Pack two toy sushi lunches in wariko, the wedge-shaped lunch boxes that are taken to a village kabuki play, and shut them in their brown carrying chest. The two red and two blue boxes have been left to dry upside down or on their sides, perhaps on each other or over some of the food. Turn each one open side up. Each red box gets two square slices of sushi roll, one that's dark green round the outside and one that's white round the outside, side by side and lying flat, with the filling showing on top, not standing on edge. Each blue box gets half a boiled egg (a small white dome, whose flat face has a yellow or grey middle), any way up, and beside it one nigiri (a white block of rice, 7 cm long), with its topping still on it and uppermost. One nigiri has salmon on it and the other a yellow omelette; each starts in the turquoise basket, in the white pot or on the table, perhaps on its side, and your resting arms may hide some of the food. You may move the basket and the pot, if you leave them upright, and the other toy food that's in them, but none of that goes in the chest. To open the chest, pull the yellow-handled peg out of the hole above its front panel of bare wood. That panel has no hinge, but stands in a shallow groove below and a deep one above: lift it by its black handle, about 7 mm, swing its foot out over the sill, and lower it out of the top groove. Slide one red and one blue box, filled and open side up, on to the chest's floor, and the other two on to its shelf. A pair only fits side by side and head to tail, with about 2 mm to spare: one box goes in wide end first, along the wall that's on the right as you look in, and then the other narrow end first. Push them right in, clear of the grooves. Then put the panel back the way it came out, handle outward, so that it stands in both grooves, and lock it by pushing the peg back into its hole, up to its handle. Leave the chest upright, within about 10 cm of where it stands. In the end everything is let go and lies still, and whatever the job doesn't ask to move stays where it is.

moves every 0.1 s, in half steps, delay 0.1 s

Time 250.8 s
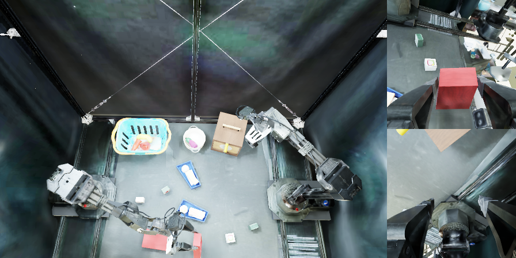C564 R572751357502600497577500564061 L508768259594527479488467406053

L533536504547476456490
L519530508542476463490
L508518503526486479490
L506506499511494489490
L504500498
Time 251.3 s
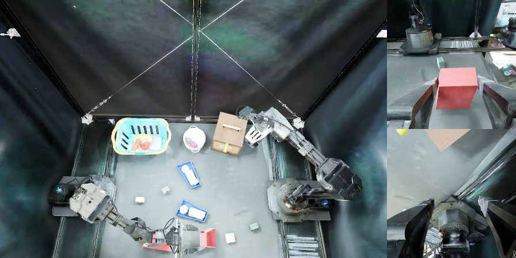C564 R572751357502600497577500564061 L514774260600505498498498400053

L504502498
L504500496
L504502496
L504502496
L504502496
L504502496
L504502496
L502500496
hold
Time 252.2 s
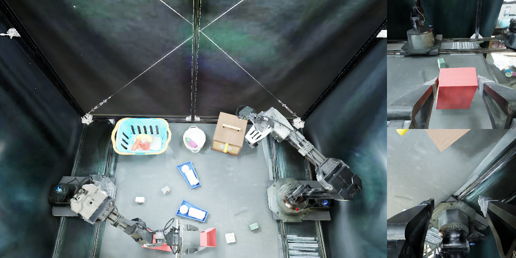C564 R572751357502600497577500564061 L514774260600504498499498400053

hold
hold
L495524494502500504508
L491548493501500506500
L469554495502500520500
L448546500501500530500
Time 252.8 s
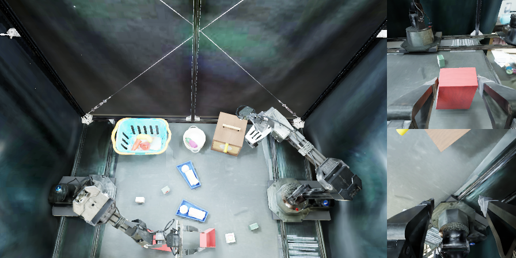C564 R572751357502600497577500564061 L513779260600507499499499400053

L436540499500500538500
L432548502499500542500
L434558504497500545508
L436566503497500547500
L442570505499500544500
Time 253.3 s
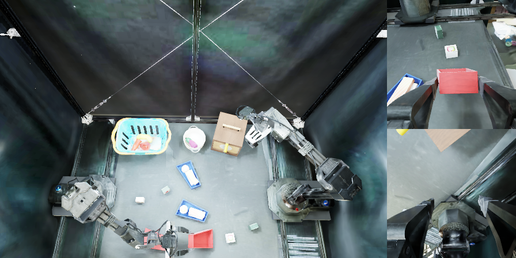C564 R572751357502600497577500564061 L502787259595532499499500400054

L450566506499500540500
L466546506499498528500
L474536503499500524500
L480534504499500522500
L484530502498500518500
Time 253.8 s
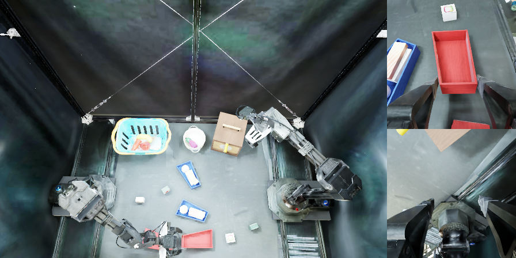C564 R572751357502600497577500564061 L494799259584555498498500400054

L490520503498498514500
L494518505497498512500
L497520506497498512500
L497520506499498512500
L497522506499498510500
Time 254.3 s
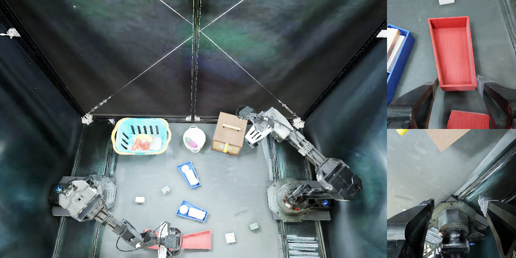C564 R572751357502600497577500564061 L491803259578563498498499400053

L496522504499498510500
L497520506499498510500
L499514506499498506500
L499510506
L499510506
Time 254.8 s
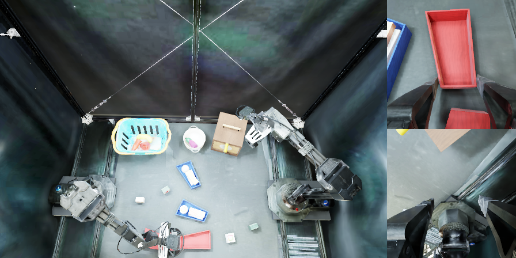C564 R572751357502600497577500564061 L491805258575566498498499400053

L499510506
L499510506500498504514
L499510506500498504509
L501508506500498502506
L501504506
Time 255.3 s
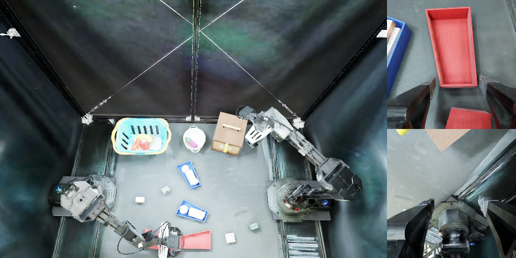C564 R572751357502600497577500564061 L491806259574567498498499400061

L500504504
L500504504
L500504504
L500504504
L500504504
L500502504
L500504504
L500504504
L500504504
L500502504
L500502504
L502502504
L502502504
L501504506
L501504506
L500502504
L485474506
L469446510
L464416506
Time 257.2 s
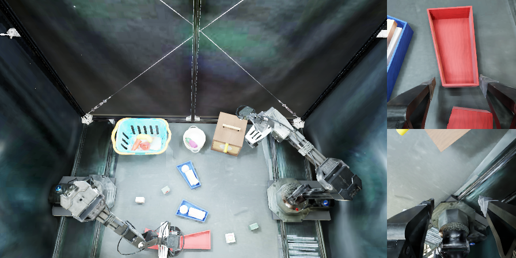C564 R572751357502600497577500564061 L490804260574567499498500400062

L466404502
L492422485486510500500
L515442470474518501500
L528462465468528502500
L536466466466530502500
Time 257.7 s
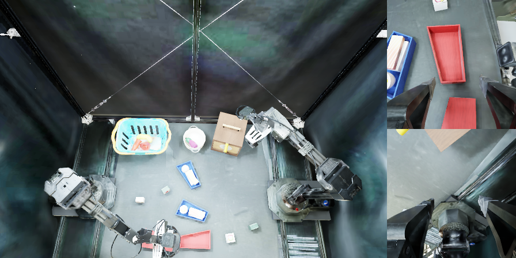C564 R572751357502600497577500564061 L488789257573567488491492401062

L529468469468534504500
L519470472468534506500
L510472479471530507500
L501480490483524510500
L492486497489530513500
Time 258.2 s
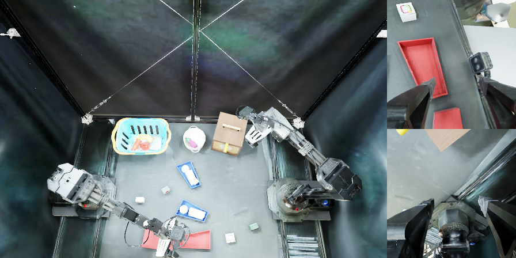C564 R572751357502600497577500564061 L493785251565563457471468410062

L478490504490536517500
L471492509487536524500
L467498510489532529500
L464502502494530533500
L463508492498528534500
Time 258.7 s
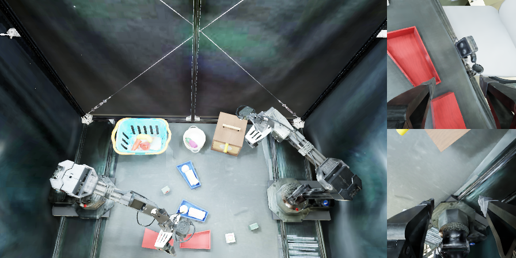C564 R572751357502600497577500564061 L487784252541568439457455421062

L464512484502526538500
L471518479509522539500
L475520475514520539500
L479522476520516536500
L479524478526514533500
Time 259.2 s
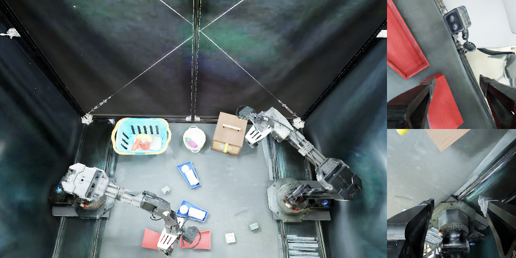C564 R572751357502600497577500564061 L481788249510579439460447425062

L485524488530508531500
L490524497533504528500
L494520505537500524500
L499518510538498520500
L501514512538494516500
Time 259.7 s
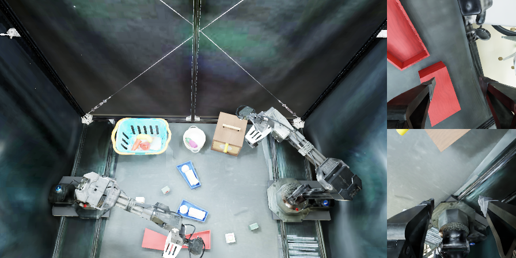C564 R572751357502600497577500564061 L479793249489591461469459414062

L506512513540492514500
L508508515537490510500
L508504513533490506500
L507500511527490503500
L509498509524490501500
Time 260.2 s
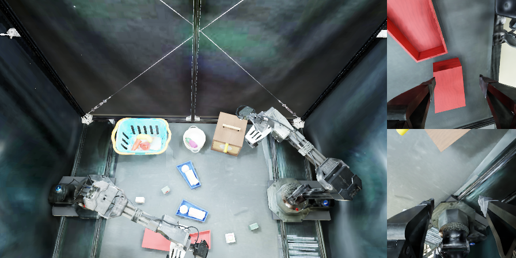C564 R572751357502600497577500564061 L481797252482597486479483404062

L509498511524490501500
L509496511526490499500
L505494506516494500500
L500492500508498499500
L500494498
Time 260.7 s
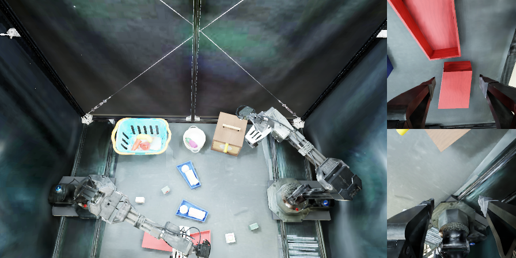C564 R572751357502600497577500564061 L483798255482598501486499401062

L500494496
L499494494
L497492494
L497492494
L497492494
L498492496
L498492496
L498492496
L498492496
L498492496
L500510496
L500522496
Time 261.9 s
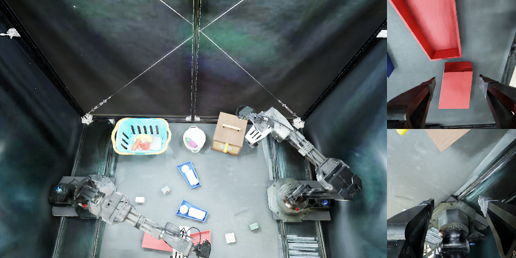C564 R572751357502600497577500564061 L483798255482598502486500401062

L500532496
L496524498
L494522501
L492522501
L492524501
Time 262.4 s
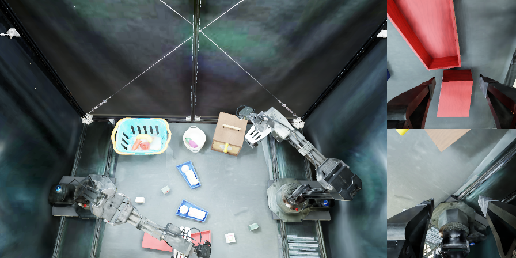C564 R572751357502600497577500564061 L484802255483599502486499401062

L492522501
L494520501
L494520501
L494518501
L494512501
